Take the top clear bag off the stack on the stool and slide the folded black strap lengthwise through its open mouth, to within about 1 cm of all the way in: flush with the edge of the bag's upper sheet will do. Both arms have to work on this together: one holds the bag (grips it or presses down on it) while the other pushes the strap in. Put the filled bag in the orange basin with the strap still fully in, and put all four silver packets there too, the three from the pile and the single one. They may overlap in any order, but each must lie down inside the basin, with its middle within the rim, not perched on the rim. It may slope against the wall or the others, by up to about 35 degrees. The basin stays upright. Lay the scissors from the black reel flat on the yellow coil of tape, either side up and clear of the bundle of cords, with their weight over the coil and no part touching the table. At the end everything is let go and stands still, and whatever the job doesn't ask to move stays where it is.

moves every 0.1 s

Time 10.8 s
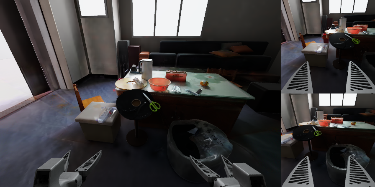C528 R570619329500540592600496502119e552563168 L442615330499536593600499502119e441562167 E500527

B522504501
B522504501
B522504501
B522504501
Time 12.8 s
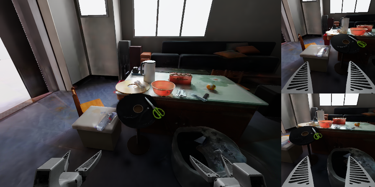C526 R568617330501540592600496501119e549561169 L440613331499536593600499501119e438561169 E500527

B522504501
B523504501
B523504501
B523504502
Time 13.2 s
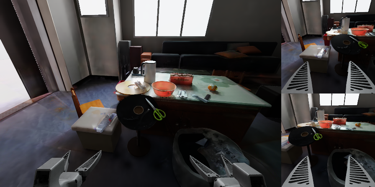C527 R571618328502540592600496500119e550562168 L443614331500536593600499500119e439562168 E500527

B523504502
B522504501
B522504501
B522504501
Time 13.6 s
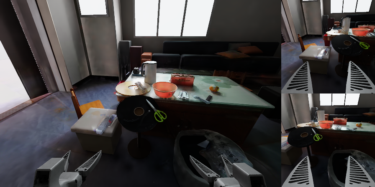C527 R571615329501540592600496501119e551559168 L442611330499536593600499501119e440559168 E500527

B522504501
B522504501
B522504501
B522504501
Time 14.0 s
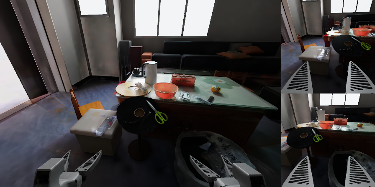C527 R570620329501540592600496501119e551564168 L442617330499536593600499501119e440564168 E500527

B522504502
B523504502
B523504501
B523504501
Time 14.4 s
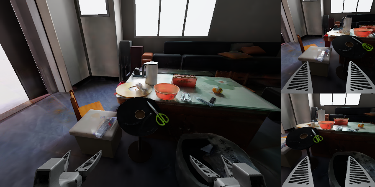C527 R571617328502540592600496500119e550561168 L443613331500536593600499500119e439560169 E500527

B523504501
B522504501
B522503501
B522503501
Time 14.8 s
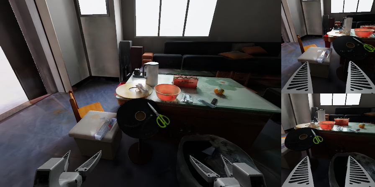C527 R572615324501540592600496501119e552559164 L444611326500536593600499501119e441559164 E500527

B522504502
B522504502
B522504501
B522504501
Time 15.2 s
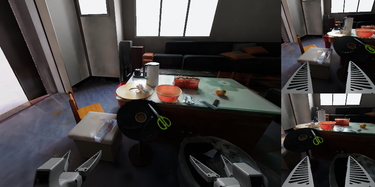C528 R569619328501540592600496500119e548563167 L441615330500536593600499500119e437563168 E500527

B522504501
B523504501
B523504501
B523504501
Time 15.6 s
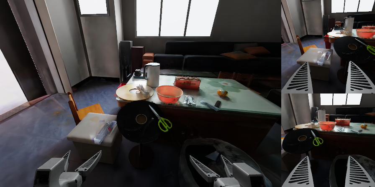C527 R570618328501540592600496501119e551562167 L442614329499536593600499501119e440561167 E500527

B523504502
B522504501
B522504501
B522504501
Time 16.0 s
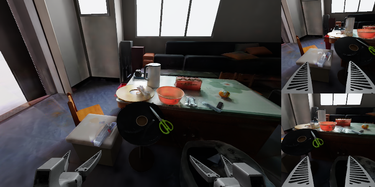C527 R571618328501540592600496501119e552562167 L443615329499536593600499501119e441562166 E500527

B522504502
B522504502
B522504501
B522504501
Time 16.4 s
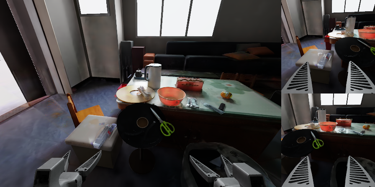C528 R567620323501540592600496501119e547564163 L438616325499536593600499501119e436563162 E500527

B522504501
B523504501
B523504501
B523504501
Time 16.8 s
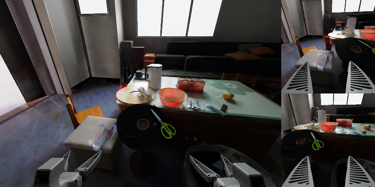C527 R569619328501540592600496501119e549563168 L441615330500536593600499501119e439562167 E500527

B523504502
B522504502
B522504501
B522504501
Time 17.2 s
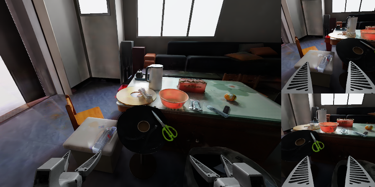C527 R571618326501540592600496501119e552562165 L443614327499536593600499501119e441562164 E500527

B522504501
B522504501
B522504501
B522503502
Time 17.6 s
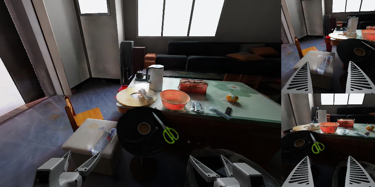C527 R567618330501540592600496501119e548562170 L439614332499536593600499501119e437561169 E500527

B523503502
B523503501
B523504501
B523504501
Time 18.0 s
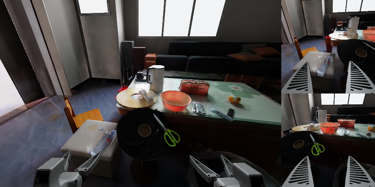C527 R572617328501540592600496500119e551561168 L444613331500536593600499500119e440561168 E500527

B522504501
B522504501
B522504501
B522504501
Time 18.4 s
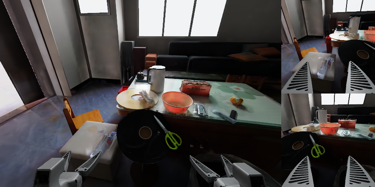C527 R571619329501540592600496501119e551563168 L443615331500536593600499501119e441563168 E500527

B522504502
B522504502
B522504501
B523504501
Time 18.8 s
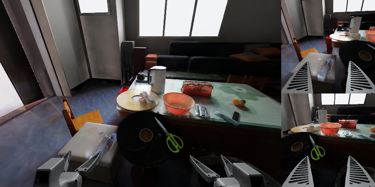C527 R569617327500540592600496502119e551561166 L441613328499536593600499502119e440561165 E500527

B523504501
B523504501
B523504501
B522504501
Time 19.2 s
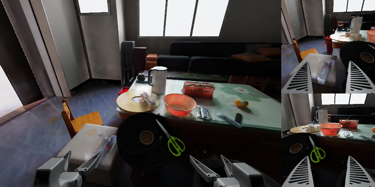C527 R573615329500540592600496501119e554560168 L444612330499536593600499501119e443559167 E500527

B522504501
B522504502
B522504502
B522504501
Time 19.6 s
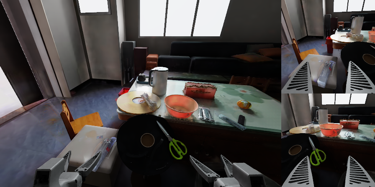C528 R573619329501540592600496501119e553563168 L444615330499536593600499501119e443563168 E500527

B522504501
B522504501
B523504501
B523504501
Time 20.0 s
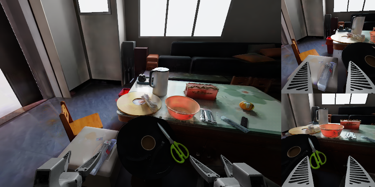C527 R567617330499540592600496503119e551562169 L439614329498536593600499503119e440561167 E500527

B523504501
B523504502
B522504502
B522504501
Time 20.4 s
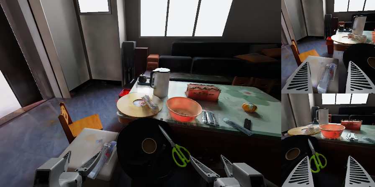C527 R565620332501540592600496501119e546564171 L437616334500536593600499501119e435564171 E500527

B522504501
B522504501
B522504501
B522503501
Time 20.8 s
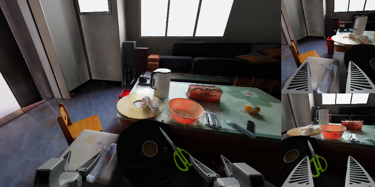C527 R570615329500540592600496501119e551559168 L442611330499536593600499501119e441558168 E500527

B522503502
B523503502
B523504501
B518503501
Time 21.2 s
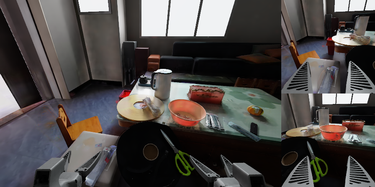C528 R569620328501540592600496500119e548564167 L440617330500536593600499500119e437564167 E500527

B513503501
B508502501
hold
hold
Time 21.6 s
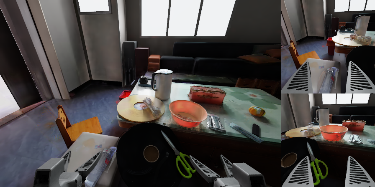C528 R570621328501540592600496501119e551566168 L442618330499536593600499501119e440565167 E500527

hold
hold
R510498506498500501460 L501501503498506502460
R519495512497500503460 L501503506496512504460
R526490519496501504461 L504502512493521506466
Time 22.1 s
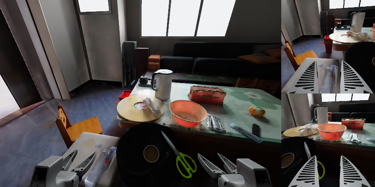C528 R576621330500544590600498501071e553574172 L441620330509541591599503489073e433568171 E500527

R529489523496501504486 L505503515491528508491
R529487525496501504494 L507502519491531509495
R529487525496501504500e532566563 L506503520491532510500
R527486525497500504500e539557569 L505504520491534511500e411492577
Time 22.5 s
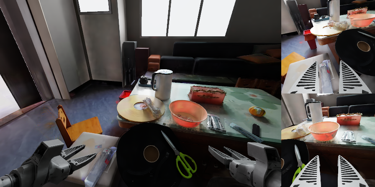C528 R589619338499551586600504499059e562597191 L442623335539556573585509448065e406575191 E500527

R526487525497500504500 L503505520491534512500e419473583
R524488524497500504500 L501507520492534513500
R523487523498500503500e554514552 L500506520494534513500
R522489520498500502500e562495528 L500508519496534512500
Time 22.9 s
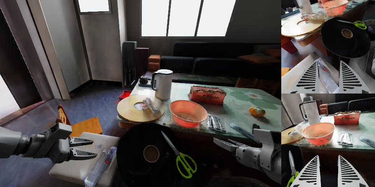C528 R597616345496555584599510498059e578608215 L443627340557571542550510414065e382562223 E500527

R528494516496502501500e562487518 L497508519497533513500
R532494516495503501500 L495505518499527511500
R533493517495503501500 L494500518501522509500
R540494521493505502500e551477529 L496498515502517506500
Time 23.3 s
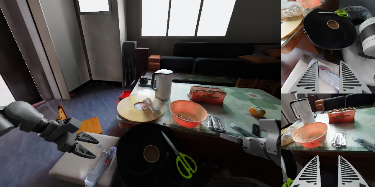C528 R609615351497561579599513493059e599602224 L443633344559579517514510402065e377546249 E500527

R547495523492507502500e555467526 L495494515503514506500
R560497526489511502500 L496494515503512505500
R566500527487514502500 L496489520504512504500e502518523
R573502526485519500500e553432526 L500487523505512503500e502528521
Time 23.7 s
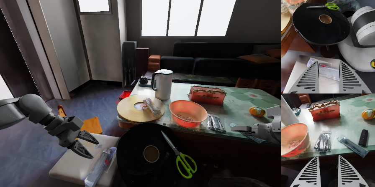C528 R631615360506573568595516475059e619586236 L440635346555583506496509401065e379543261 E500527

R574504524484522499500e546424527 L507492518504512501500
R571512517483522497500 L505496513503512502500
R568511515484522496500 L499493515504511503500
R553503513488518497500 L497490519505511503500
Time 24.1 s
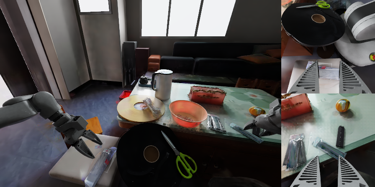C528 R656623365523587544584505445059e631562248 L442638347553585496479508402065e381543272 E500527

R544493514493514496500 L498491518505511503500
R529491512496509497500 L499490520506512503500
R521483518500507499500e498500529 L500493518505513503500
R518478520501506499500e499496526 L501495519505516504500
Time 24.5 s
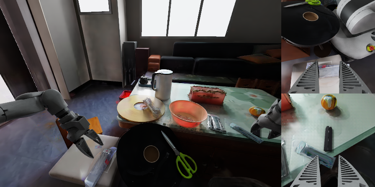C528 R667627364531590531577496436059e632555258 L440641349548587489463508408065e385538284 E500527

R513479519502506500500 L502495521506519504500
R507477518504503500500 L503498525508525504500
R504480514504502500500 L503505523508530505500
R501493504 L504510523509534506500
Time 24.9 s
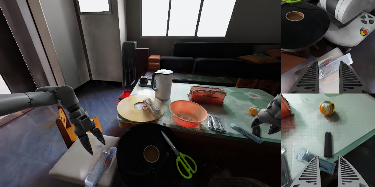C528 R669623368532589532574497433059e632554262 L440644357536591481432511427065e397533301 E500527

R500496502 L505515520508536506500
L505518515507535506500
R500502499 L505519513507534506500
L506516507504525504500
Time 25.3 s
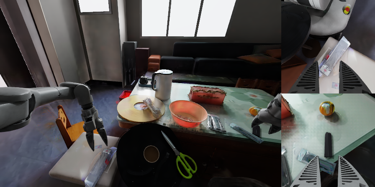C528 R669622368532589532574497433059e632554262 L440650364518596478407510466065e416536316 E500527

R500497501 L507512502502516502500e538504516
L504509501502511501500e529500511
R500502498 L502501507503510501500
R500502499 L502501505502508501500
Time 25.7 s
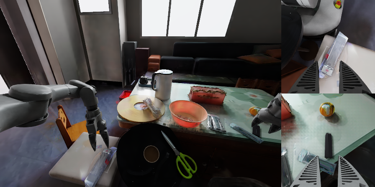C528 R669622369532589532574497433059e632554262 L441653366512597479402508481065e427536320 E500527

L503503501500506501500
R500498501 L502504499500505501500
R500498501 L503504499500505500500
L502504499500505500500
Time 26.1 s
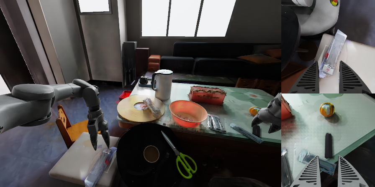C528 R669622369532589532574498433059e632554263 L441654367509598480401507487065e429536321 E500527

L501504500499505500500e511491503
L501503501500506500500e518487505
L503497508501508500500
L504499507501510501500
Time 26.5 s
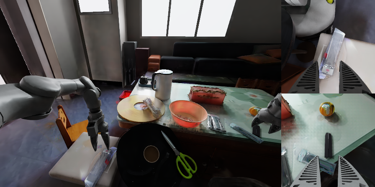C528 R669622369532589532574497433059e632554263 L441657367506598481400505495065e435533322 E500527

L503502505500511501500
L504504506501514502500e539499504
L505505509502516502500e530497502
L508506508503516502500
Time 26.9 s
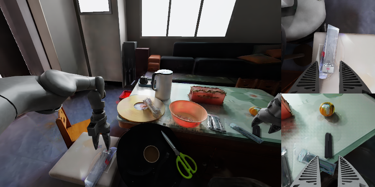C528 R669622369532589532574497433059e632554263 L441659369500598482401502514065e446531324 E500527

L505508505503515502500
L503504503501508501500e505494500
L503501501e506499500
hold
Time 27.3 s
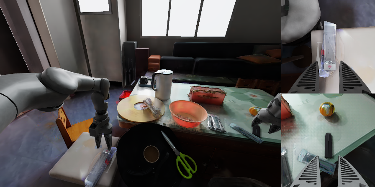C528 R669622369532589532574497433059e632554263 L442660371497599485403501523065e447530324 E500527

L499501497
L499501497
L500501497
L500501498
L500501498
hold
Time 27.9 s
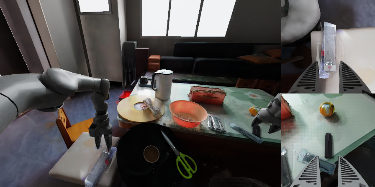C528 R669622369532589532574497433059e632554263 L442661371497599484403501523065e447531324 E500527

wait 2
R502511503500500500491 L499511499500500500490
R505522506500500500491 L497522499501500500490
R506528508500500500495 L498528499
R506527510 L498528497e509521499
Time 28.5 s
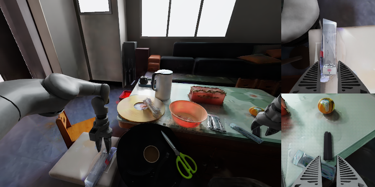C528 R672630371533589532574497432049e630558265 L441669370496599485403500523055e448535324 E500527

R504521509 L497523497e512519499
R502515508 L503517500
R502508505 L503509501
R501503502 L501504501
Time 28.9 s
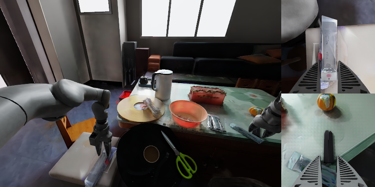C528 R673635373532589532574498432049e629562268 L441674369497599485403501523055e451539323 E500527

hold
hold
hold
R501500500500499499460 L499500501500500500460
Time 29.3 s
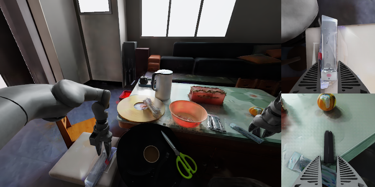C528 R673635373532589532574498433040e629562268 L441675369497599485403501523048e451540323 E500527

R500500500500499500460 L500500501500500500460
R500500499499500500469 L500500499500500500460
R501500499499500500474 L500500499500500500460
R499500501500500500474 L501499500500500500460
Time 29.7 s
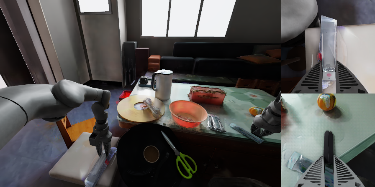C528 R673635373532589532574497433027e628562269 L441675369496599485403500524041e451540323 E500527

R500500501500500500474 L501499501
hold
hold
hold
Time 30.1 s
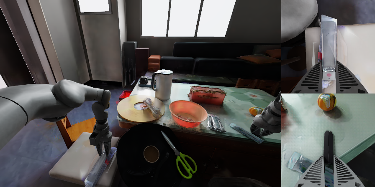C528 R673635373532589532574497433027e629562269 L441675369497599485403500524041e451539323 E500527

hold
R497489507502496498490 L500487500
R494478513504492497490 L500474500
R483465521505485496490 L498459502500495499490
R475459525506481495490 L495451502501491499490
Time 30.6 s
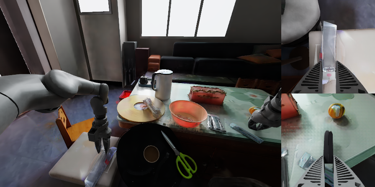C528 R669626380530586541583497445027e630559268 L441664368497599484402501520041e446531323 E500527

R458459529506478496490 L489455502502484500490
R447465527505477497490e498502505 L485462502502480500490
R438468526505476498490e495508509 L481467503502477501490e480474493
R433481521504475499490 L482468503502475501490e479473491
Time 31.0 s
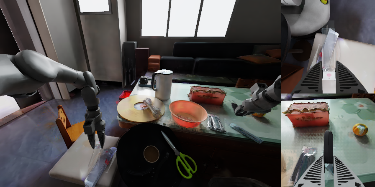C528 R648611391518581556596496474027e629558269 L435650367502599484400500491041e436518321 E500527

R430483516504474499490 L482465504503472501490
R430479513504474499490 L481464503503469500490
R429481505503473499490e499499503 L486462504503468500490
R427484499503472500490e500499501 L492461504504468500490e458462469
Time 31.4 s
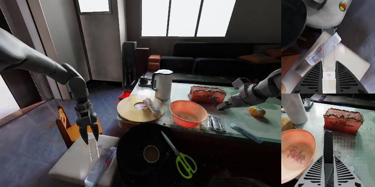C528 R621604396497578563599495511027e629557270 L428637366506599488413500450041e427504314 E500527

R425490491502472501490 L506462506505468500490e457461464
R427497485501472501490 L517464506505466498490
R430496484501473501490 L535469508507471499490
R430495483502473501490 L547474510508476501490e495471477
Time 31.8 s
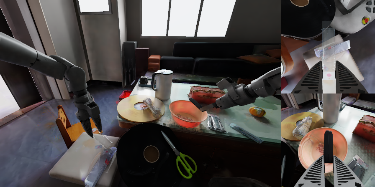C528 R591603391471577558588497548027e630556269 L438625367510599500442506419041e418490303 E500527

R428489485503472501490e495508510 L554478510507480501490e501478485
R428490485503472501490e491514518 L553483508506480500490
R425496482502471501490 L553485508507481501490
R428498481503470500490 L554485508507482501490
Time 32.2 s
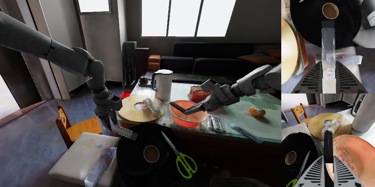C528 R564604384451576543562495578027e628560273 L462617370510599512467515407041e423483300 E500527

R442506480506469497490 L551486507506483502490
R454516478508469494490 L548487507506483502490
R470529475509472492490e496516496 L537492504505487502490e522501509
R480535475509475491490e498516491 L526496502503491502490e514505509
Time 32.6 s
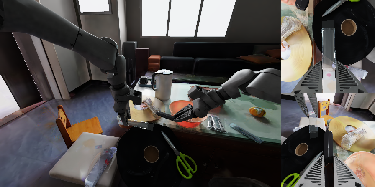C528 R549611376445577531526481595027e626563275 L481611373506597522486523404041e433480301 E500527

R489539474505481492490 L510502499500494501490
R495531479504486494490 L502502500
R499516489503493497490 L499501500
R499507494
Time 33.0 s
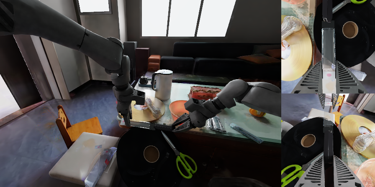C528 R547621371446580526509474596027e626565272 L482612373504597522490523403041e435481303 E500527

R500502498
hold
hold
hold
hold
